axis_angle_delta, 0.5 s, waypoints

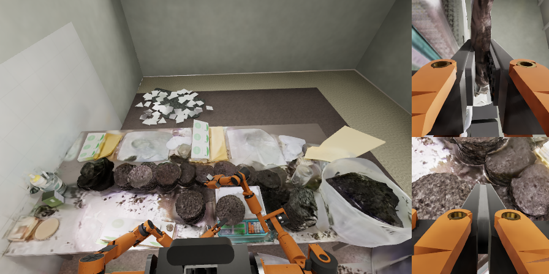R 540 -1 380, 41 50 -76, 76 -64 -1, 0. L 350 -123 217, 60 -80 6, -6 3 100, 9. Camera -60 -20 1447, 69 0 -73, -3 -100 -3

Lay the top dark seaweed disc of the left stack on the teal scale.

right position: 0.0 0.0 0.0
left position: -1.0 -4.9 -1.5; rotation: 0.25 0.61 0.75 6.1; gripper: 0.7
